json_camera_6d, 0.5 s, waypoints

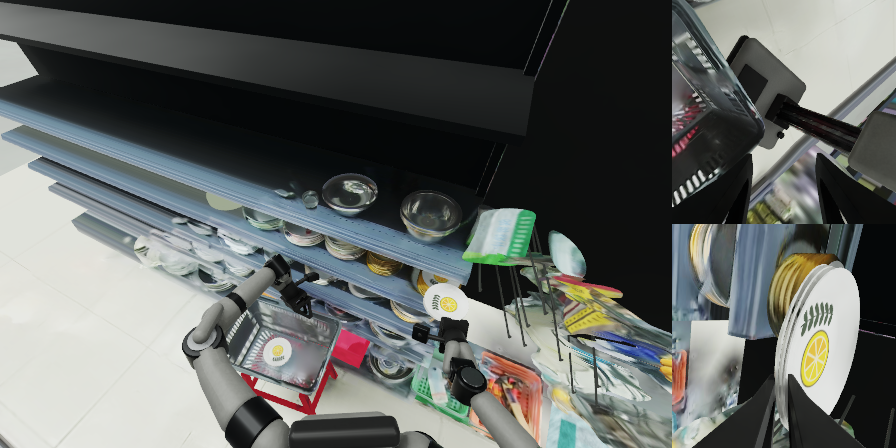R 331 291 911, 14 -19 97, 8 -98 -20, 7. L -100 306 1043, 50 80 32, 50 3 -87, 39. Camera 996, -3 -69 -72
{"right": {"position": [0.331, 0.291, 0.911], "rotation": [-0.987, -0.106, 0.123, 0.080, -0.977, -0.200], "gripper": 0.007}, "left": {"position": [-0.100, 0.306, 1.043], "rotation": [0.706, -0.597, 0.381, 0.497, 0.034, -0.867], "gripper": 0.039}}

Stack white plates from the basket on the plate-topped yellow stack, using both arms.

{"right": {"position": [0.352, 0.231, 0.978], "rotation": [-0.982, -0.173, 0.071, 0.158, -0.971, -0.179], "gripper": 0.000}, "left": {"position": [-0.100, 0.305, 1.043], "rotation": [0.706, -0.598, 0.380, 0.497, 0.035, -0.867], "gripper": 0.041}}
